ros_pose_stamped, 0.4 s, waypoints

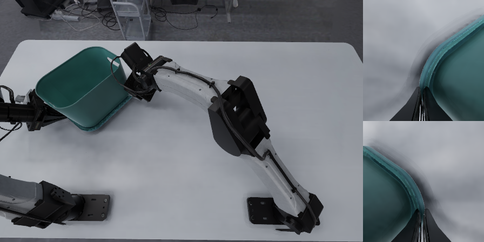R 396 185 26, 18 56 -81, -27 -76 -59, 7. L 295 432 30, 32 -51 -80, 52 -61 59, 5. Camera 56 -8 555, 39 1 -92, 2 -100 0
right_pose: {position: {x: 0.3956, y: 0.1853, z: 0.0262}, orientation: {x: -0.937, y: 0.158, z: -0.046, w: 0.308}}
right_gripper: {position: 0.0066}
left_pose: {position: {x: 0.2952, y: 0.4316, z: 0.0296}, orientation: {x: 0.895, y: 0.315, z: 0.068, w: 0.308}}
left_gripper: {position: 0.0055}

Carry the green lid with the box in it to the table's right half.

right_pose: {position: {x: 0.4029, y: 0.1897, z: 0.0568}, orientation: {x: -0.930, y: 0.152, z: -0.065, w: 0.329}}
right_gripper: {position: 0.0000}
left_pose: {position: {x: 0.3108, y: 0.4342, z: 0.0567}, orientation: {x: 0.894, y: 0.301, z: 0.108, w: 0.314}}
left_gripper: {position: 0.0001}
